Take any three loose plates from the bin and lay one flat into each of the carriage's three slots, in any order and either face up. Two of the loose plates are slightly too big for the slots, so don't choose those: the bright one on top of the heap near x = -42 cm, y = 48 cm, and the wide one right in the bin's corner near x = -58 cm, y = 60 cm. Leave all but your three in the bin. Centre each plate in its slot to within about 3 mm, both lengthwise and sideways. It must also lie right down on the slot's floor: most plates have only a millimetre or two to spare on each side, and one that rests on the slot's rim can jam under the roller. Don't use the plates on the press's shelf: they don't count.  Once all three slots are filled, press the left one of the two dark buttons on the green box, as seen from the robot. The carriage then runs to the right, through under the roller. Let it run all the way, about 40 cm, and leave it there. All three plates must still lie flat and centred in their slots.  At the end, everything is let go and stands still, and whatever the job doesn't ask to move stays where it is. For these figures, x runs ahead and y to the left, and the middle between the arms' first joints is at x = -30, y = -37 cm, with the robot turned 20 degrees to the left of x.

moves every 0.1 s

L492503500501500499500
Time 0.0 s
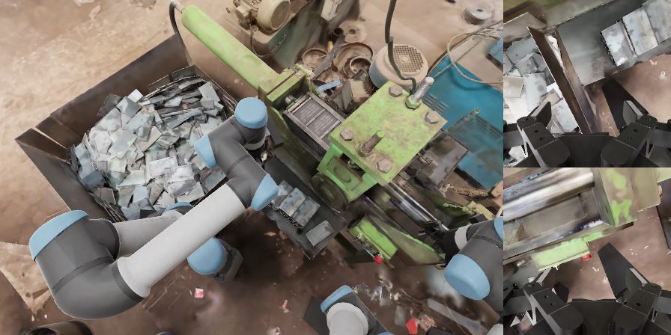C569 R634714266499600498536499407085 L500710339500600500537500407085

L483506500
L463513500503502497500
L444520500504502495500
L427526500506503493495
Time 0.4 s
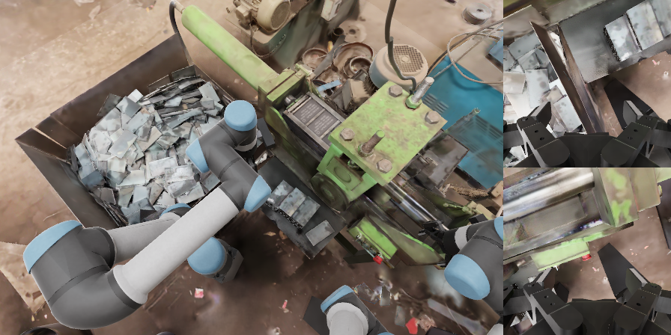C569 R634714266499600498536499407085 L493712339503600503536501407085

L416531499507504492495
L410533499507504492493
L406535498507504492490
L404535498508504492494
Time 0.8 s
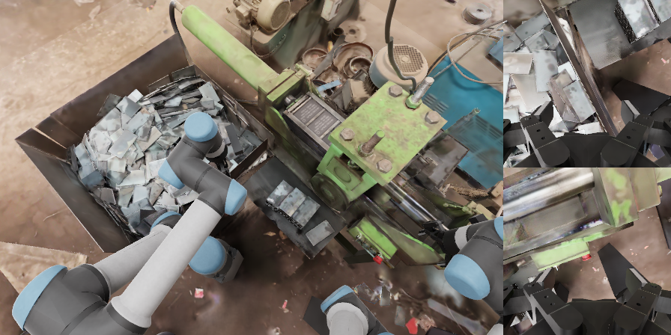C569 R634714266499600498536499407085 L472720340510599508533504406079

L403536498508504492495
L403535498508504491494
L403535497508504491500
L404535497508504491500
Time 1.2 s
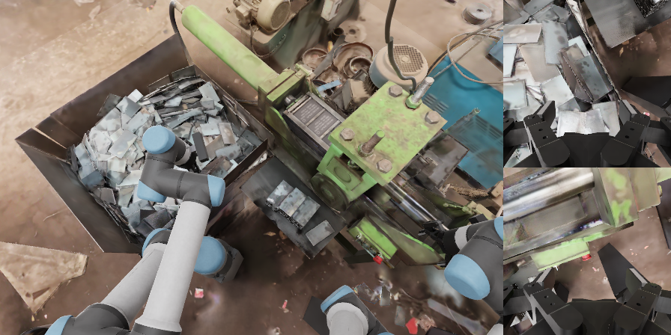C569 R634714266499600498536499407085 L449727341518597514530508405074

L404536497508504491500
L412533497507504492500
L421531497506503493500
L438525496505502494500
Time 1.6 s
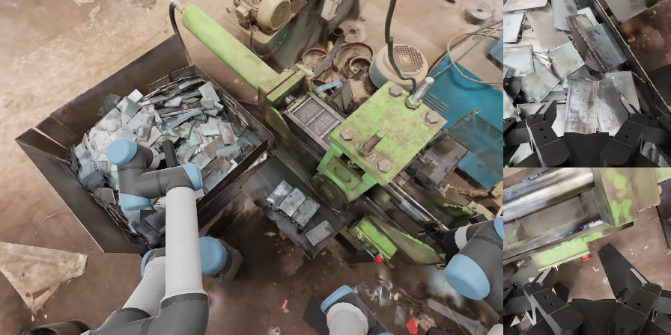C569 R634714266499600498536499407085 L428735341525595519528512405073

L452519497504502496500
L469512498502501497500
L481507499
L490504499
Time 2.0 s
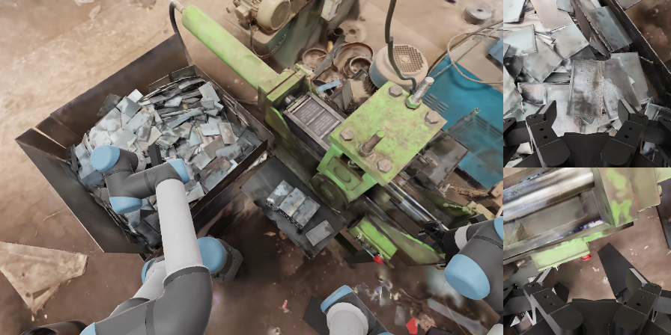C569 R634714266499600498536499407085 L419739340528594521527514405073

L495502499
L498501499
hold
hold
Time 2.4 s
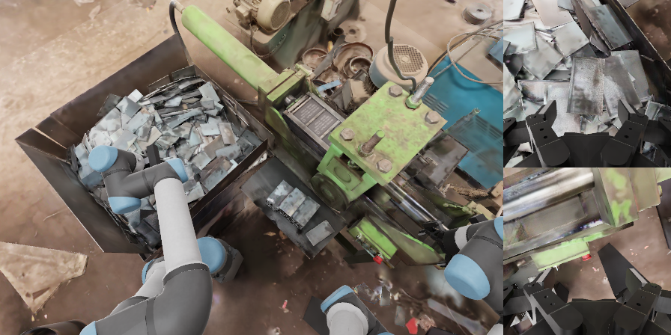C569 R634714266499600498536499407085 L418739340528594521527513405073

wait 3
L502505501500501500500
L503510503500502501500
L506523507499505501500
L510534510498508502500
L512540511497508502500
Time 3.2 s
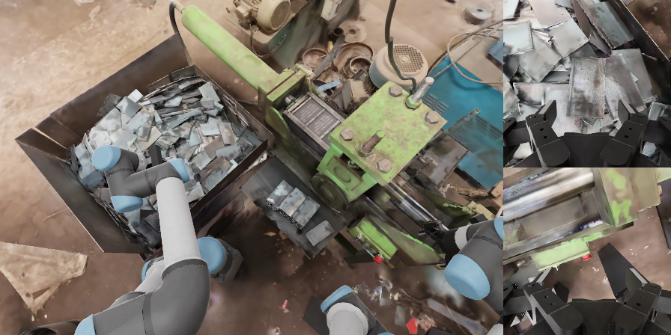C569 R634714266499600498536499407085 L419743342528594520524513404073

L513543510498507502500
L511537508498505501500
L509531506499503501500
L507524504
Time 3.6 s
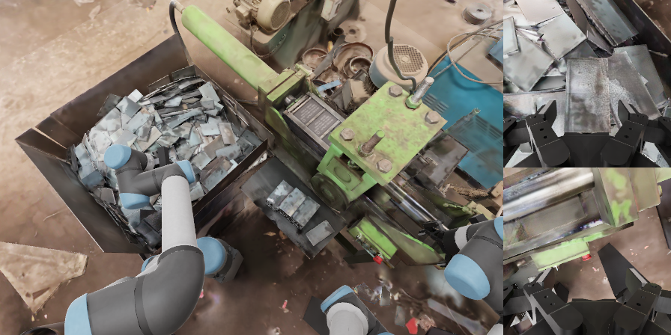C569 R634714266499600498536499407085 L422752344528594517519512403073

L506519503
L504513501
L503509501
L502506500
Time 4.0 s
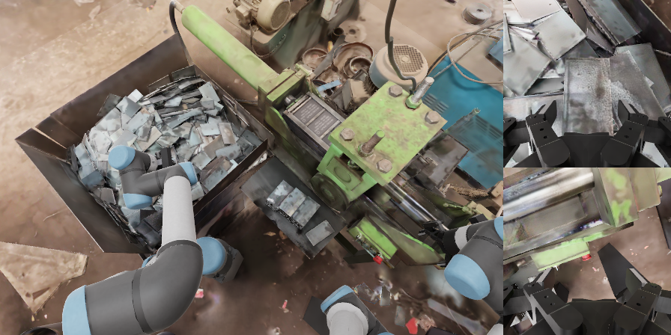C569 R634714266499600498536499407085 L422755345528595517519512403073

L502504500
L502503499
L501502499
L501502499
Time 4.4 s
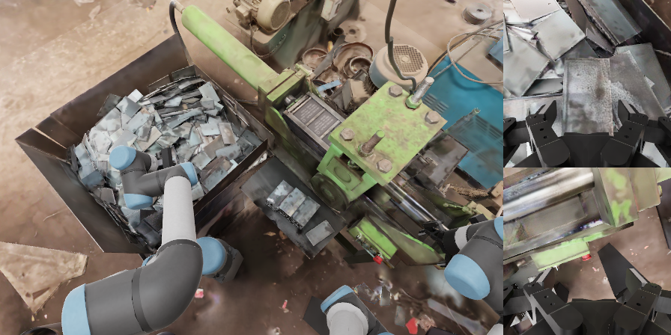C569 R634714266499600498536499407085 L423756344528595517519512402073

hold
hold
hold
hold
L500500500500500500493
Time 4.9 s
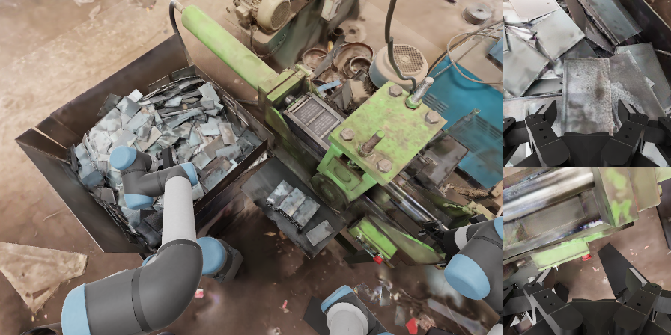C569 R634714266499600498536499407085 L423756344528595517519512402073

L500500500500500500493
L500500500500500500489
L500500500500500500489
L500500500500500500486
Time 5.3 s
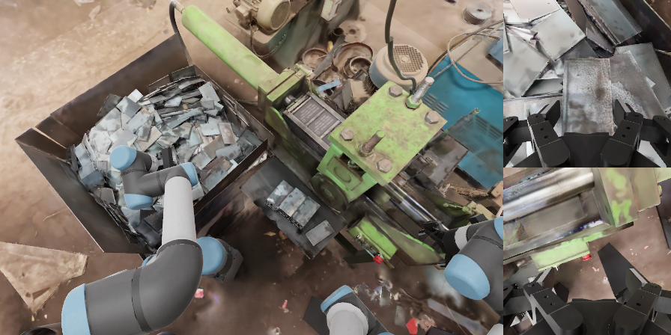C569 R634714266499600498536499407085 L423756345527595517519512402065

L500500499499500500488
L500500499499500500488
L500500499499500500489
L499496497499500500490
